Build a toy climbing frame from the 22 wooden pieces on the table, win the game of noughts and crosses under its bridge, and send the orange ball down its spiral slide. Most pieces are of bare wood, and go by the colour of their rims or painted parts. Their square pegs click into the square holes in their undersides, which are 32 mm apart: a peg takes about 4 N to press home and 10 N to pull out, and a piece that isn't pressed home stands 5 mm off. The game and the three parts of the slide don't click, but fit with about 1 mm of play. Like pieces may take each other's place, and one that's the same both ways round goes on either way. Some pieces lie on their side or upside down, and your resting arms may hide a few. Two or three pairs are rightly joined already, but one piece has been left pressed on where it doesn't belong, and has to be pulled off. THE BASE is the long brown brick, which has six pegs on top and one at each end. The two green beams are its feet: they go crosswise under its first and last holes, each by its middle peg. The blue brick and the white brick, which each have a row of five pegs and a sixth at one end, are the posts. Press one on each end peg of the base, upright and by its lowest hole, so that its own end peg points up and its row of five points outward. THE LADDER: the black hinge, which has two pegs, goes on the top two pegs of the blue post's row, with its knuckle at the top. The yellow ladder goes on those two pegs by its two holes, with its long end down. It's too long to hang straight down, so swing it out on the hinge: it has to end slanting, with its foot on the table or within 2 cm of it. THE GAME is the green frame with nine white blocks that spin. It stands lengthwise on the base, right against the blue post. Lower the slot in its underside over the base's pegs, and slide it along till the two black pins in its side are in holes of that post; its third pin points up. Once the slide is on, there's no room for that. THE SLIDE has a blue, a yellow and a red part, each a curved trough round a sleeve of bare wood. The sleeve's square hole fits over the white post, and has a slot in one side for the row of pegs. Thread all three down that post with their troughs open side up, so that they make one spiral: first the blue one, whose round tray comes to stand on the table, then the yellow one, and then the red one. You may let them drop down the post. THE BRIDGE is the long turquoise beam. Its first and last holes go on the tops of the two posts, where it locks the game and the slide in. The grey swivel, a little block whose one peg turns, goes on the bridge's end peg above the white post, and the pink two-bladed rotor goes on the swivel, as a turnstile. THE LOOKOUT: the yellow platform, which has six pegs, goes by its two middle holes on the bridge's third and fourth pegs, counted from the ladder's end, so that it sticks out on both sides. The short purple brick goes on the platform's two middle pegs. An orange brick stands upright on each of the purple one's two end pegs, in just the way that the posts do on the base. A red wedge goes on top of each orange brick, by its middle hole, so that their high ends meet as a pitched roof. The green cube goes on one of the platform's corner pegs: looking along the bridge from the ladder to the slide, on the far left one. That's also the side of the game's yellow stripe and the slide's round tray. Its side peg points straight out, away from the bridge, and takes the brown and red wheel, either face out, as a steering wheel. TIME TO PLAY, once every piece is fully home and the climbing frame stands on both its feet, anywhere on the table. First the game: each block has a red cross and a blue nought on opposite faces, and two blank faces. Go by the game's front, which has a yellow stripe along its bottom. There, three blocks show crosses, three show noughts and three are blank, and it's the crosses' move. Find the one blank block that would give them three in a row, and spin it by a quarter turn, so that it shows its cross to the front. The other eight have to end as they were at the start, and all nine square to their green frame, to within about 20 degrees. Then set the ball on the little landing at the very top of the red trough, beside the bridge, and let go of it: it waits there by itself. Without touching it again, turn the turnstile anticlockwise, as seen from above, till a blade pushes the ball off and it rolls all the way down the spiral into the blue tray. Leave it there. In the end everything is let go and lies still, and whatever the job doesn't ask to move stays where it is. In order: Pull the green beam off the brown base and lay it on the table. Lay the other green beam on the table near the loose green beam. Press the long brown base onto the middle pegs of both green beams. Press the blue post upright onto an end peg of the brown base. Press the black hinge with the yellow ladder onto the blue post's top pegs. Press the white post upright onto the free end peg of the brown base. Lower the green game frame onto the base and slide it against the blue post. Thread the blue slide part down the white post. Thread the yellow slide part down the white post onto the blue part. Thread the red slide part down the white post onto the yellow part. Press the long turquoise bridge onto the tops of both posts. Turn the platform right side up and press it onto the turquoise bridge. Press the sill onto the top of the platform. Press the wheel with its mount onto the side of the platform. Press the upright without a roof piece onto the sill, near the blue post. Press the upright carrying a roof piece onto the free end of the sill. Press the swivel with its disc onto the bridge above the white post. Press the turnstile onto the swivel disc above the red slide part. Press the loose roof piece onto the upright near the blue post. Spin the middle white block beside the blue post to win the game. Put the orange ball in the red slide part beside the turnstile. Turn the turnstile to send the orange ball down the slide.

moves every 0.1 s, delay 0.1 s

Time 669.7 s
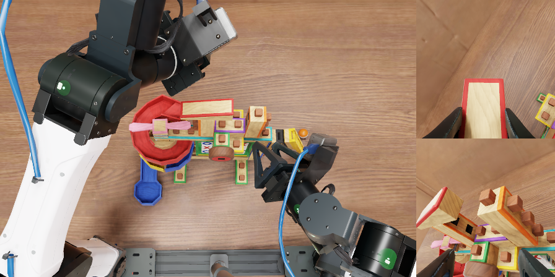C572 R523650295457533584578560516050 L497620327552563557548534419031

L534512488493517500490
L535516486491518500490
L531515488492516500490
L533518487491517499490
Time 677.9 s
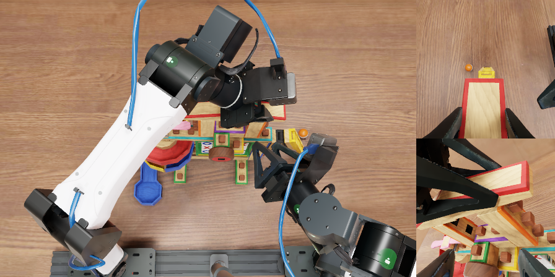C572 R523650295457533584578560516050 L526647310570571499499500400031

L492548507492496516490
L492550508492496516490
L492550508492496516490
L492550508492496516490
L496530505495498509490
L500511503498499503490
L502503502499500501490
L502497500500501499490
L501498500
L500500500499500500490
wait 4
L500500500499500500523
L500500500499500500523
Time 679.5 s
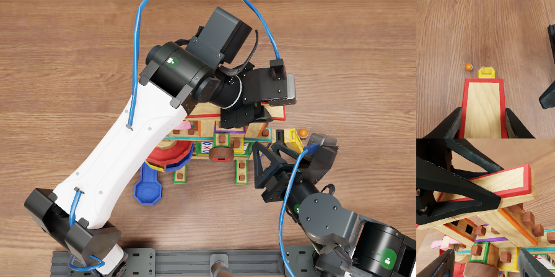C572 R523650295457533584578560516050 L526648310570571499498500400032

L500500500499500500519
hold
L501499502
L501499502
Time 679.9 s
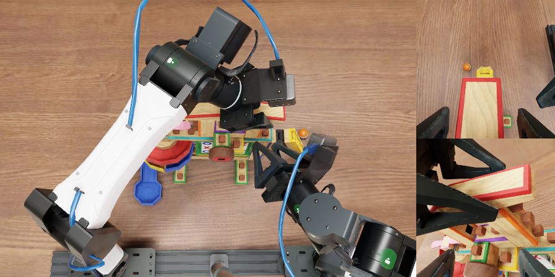C572 R523650295457533584578560516050 L526648309570571498498499400052

L501500502
L501501502
L501502502
L501502502
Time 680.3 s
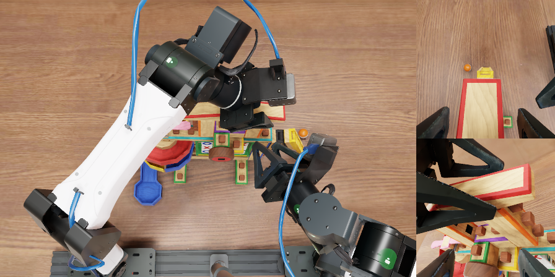C572 R523650295457533584578560516050 L526647310570571498498499400052

L501503501
L500503501
L500502501
hold
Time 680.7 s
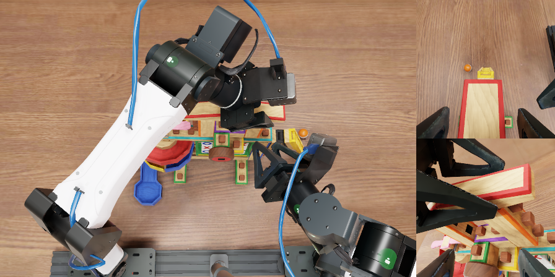C572 R523650295457533584578560516050 L526647310570571498498499400052

hold
hold
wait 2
R504513496499501505500 L493493502
R507527491498501510500 L486485503
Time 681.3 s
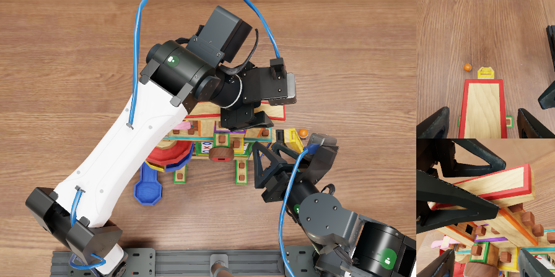C572 R523650295457533584578560516050 L526647310570571498498499400052

R508532490497501510500 L486483505502500499500
R506534493496502510500 L484476504505499496500
R504535495495503510500 L480472502504497496500
R504540495495503509500 L474465500505494495500
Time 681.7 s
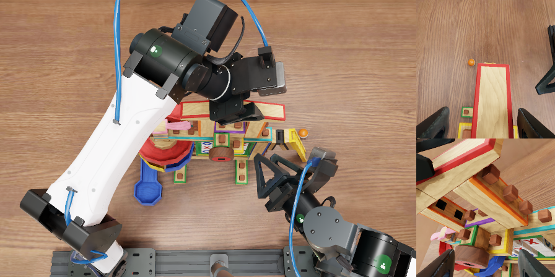C572 R525660292453530583571569516050 L520643312569572500503497400052

R503527497496503507500 L482468498506496495500
R498526500497504505500 L482474499505494495500
R492529502497504505500 L481481502503491496500
R490542502496504502500 L476484507502487497500
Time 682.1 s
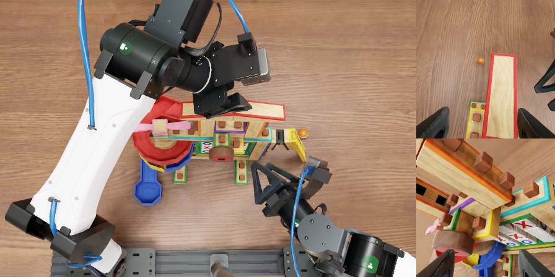C572 R523670290450528582564575513050 L514636314571570507510501400052

R495536502496504499500 L482489504501489498500
R495535501497505501500 L477495507499486500500
R491534500499505504500 L470500511498482501500
R495533499499505501500 L473501510499484501500
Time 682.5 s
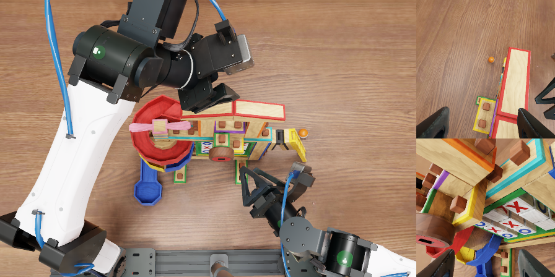C572 R518680290449527582560579511050 L507633318571568517523500403052

R497532499500506498500 L470504510498483502500
R493523500502506500500 L467508511497482503500
R497521501501506498500 L472507509497485503500
R501525499501506496500 L470508508497483503500
